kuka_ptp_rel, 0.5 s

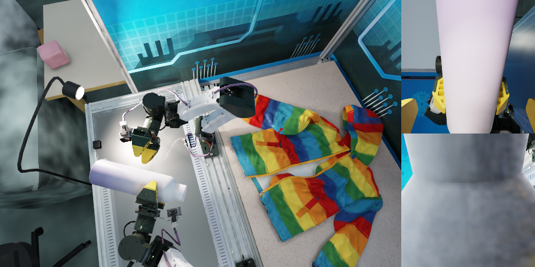R joints 138 113 68 45 78 87, -231 108 218, 48 88 -1, 2 -2 -100, 84. L joints 165 62 20 43 -79 91, -260 216 219, -48 -88 0, -2 1 -100, 93. Camera -119 -15 922, 10 35 -93, 96 -27 0

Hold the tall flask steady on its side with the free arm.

R: PTP_REL {A1 -3.44, A2 1.21, A3 2.50, A4 -1.90, A5 -3.44, A6 1.00}
R: GRIP(43.2)
L: PTP_REL {A1 2.16, A2 0.62, A3 0.21, A4 0.34, A5 2.21, A6 0.16}
